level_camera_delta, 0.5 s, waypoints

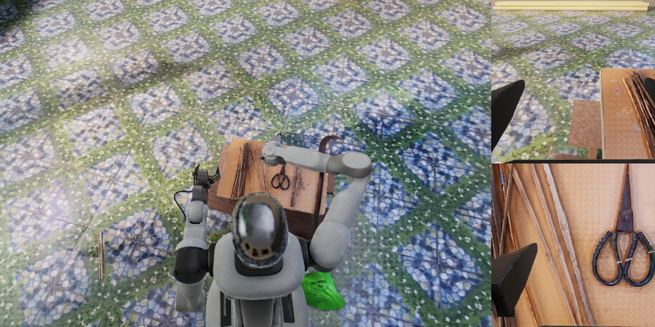R 119 1326 750, 7 94 34, 98 0 -20, 98. L -218 1270 705, 10 25 96, 99 1 -11, 98. Camera 1479, -2 87 49, 100 2 0

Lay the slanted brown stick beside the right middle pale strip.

R499502497499500500499
